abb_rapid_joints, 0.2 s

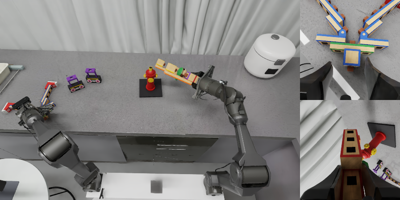R joints 3 75 -77 38 42 88, 389 -178 257, 77 45 -45, -62 39 -68, 31. L joints 51 90 -68 -9 40 11, 273 595 69, 40 39 -83, 70 -71 0, 55. Camera -145 11 870, 55 1 -83, 3 -100 0
T_ROB_R: MoveAbsJ [2.8,75.3,-77.2,37.9,41.8,88.1], vmax, fine, tool0;
T_ROB_R: g_MoveTo 31.0;
T_ROB_L: MoveAbsJ [50.6,90.1,-68.3,-8.7,39.8,10.9], vmax, fine, tool0;
T_ROB_L: g_MoveTo 55.1;

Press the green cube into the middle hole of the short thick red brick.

T_ROB_R: g_MoveTo 0.0;
T_ROB_L: MoveAbsJ [49.5,94.2,-70.8,-7.6,40.1,11.1], vmax, fine, tool0;
T_ROB_L: g_MoveTo 55.0;
